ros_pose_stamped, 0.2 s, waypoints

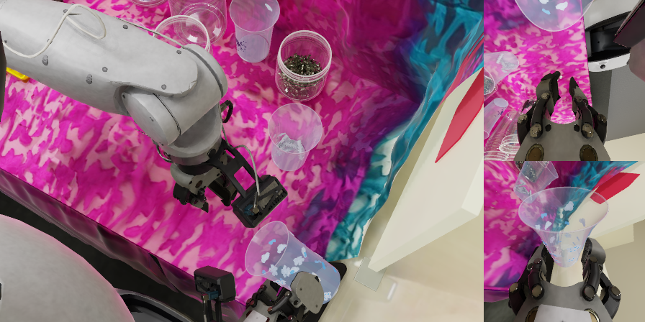R 264 -206 113, 99 -11 -12, 3 -61 79, 69. L 296 -39 153, -16 -21 -97, -96 26 10, 16. Camera 136 -182 946, 28 15 -95, 48 -88 0
right_pose: {position: {x: 0.2641, y: -0.2064, z: 0.1134}, orientation: {x: 0.689, y: 0.293, z: 0.577, w: 0.327}}
right_gripper: {position: 0.0686}
left_pose: {position: {x: 0.2958, y: -0.0393, z: 0.1526}, orientation: {x: 0.608, y: -0.783, z: 0.034, w: 0.127}}
left_gripper: {position: 0.0160}

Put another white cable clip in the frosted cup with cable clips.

right_pose: {position: {x: 0.2641, y: -0.2064, z: 0.1135}, orientation: {x: 0.689, y: 0.293, z: 0.577, w: 0.327}}
right_gripper: {position: 0.0281}
left_pose: {position: {x: 0.3155, y: -0.0052, z: 0.1238}, orientation: {x: 0.510, y: -0.857, z: 0.017, w: 0.069}}
left_gripper: {position: 0.0218}
